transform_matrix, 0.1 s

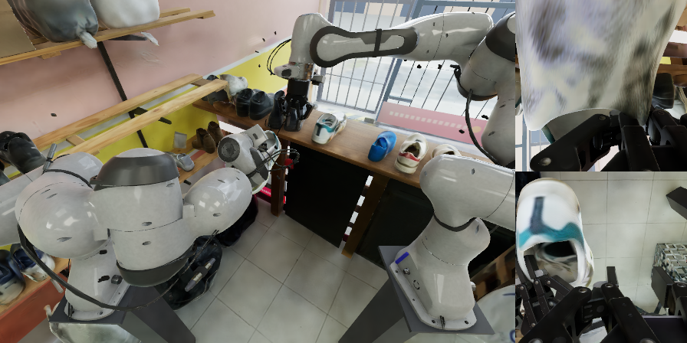R 440 -111 255, -19 9 -98, -55 -83 3, 40. L 476 39 148, 84 -15 -52, 23 97 9, 13. Camera -331 -22 720, 74 5 -67, 3 -100 -4
right matrix: 0.811 -0.554 -0.191 0.440 -0.546 -0.832 0.094 -0.111 -0.211 0.028 -0.977 0.255; gripper: 0.040
left matrix: -0.494 0.230 0.839 0.476 0.194 0.969 -0.151 0.039 -0.848 0.088 -0.523 0.148; gripper: 0.013

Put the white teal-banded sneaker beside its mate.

right matrix: 0.811 -0.550 -0.200 0.439 -0.542 -0.835 0.101 -0.111 -0.222 0.026 -0.975 0.255; gripper: 0.041
left matrix: -0.456 0.302 0.837 0.470 0.230 0.949 -0.217 0.001 -0.859 0.094 -0.503 0.156; gripper: 0.000
